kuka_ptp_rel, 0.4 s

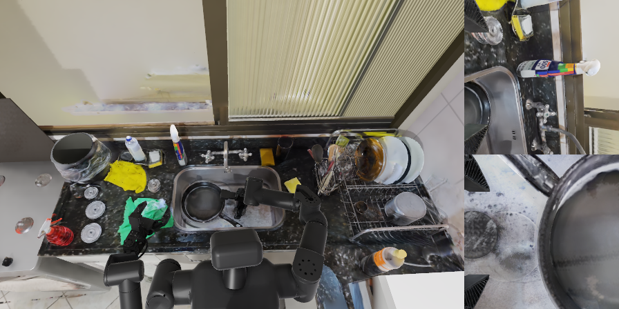R joints -72 -28 92 -95 -44 64 25, 441 -33 25, 4 22 -98, 99 -15 1, 100. L joints 33 18 52 -157 44 55 -24, 370 331 316, 91 -27 -30, -28 -96 1, 108. Camera -93 9 1408, 55 -2 -84, -4 -100 0

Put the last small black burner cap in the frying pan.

R: PTP_REL {A1 0.09, A2 -0.15, A3 1.32, A4 0.35, A5 0.57, A6 -0.15, A7 0.51}
R: GRIP(99.5)
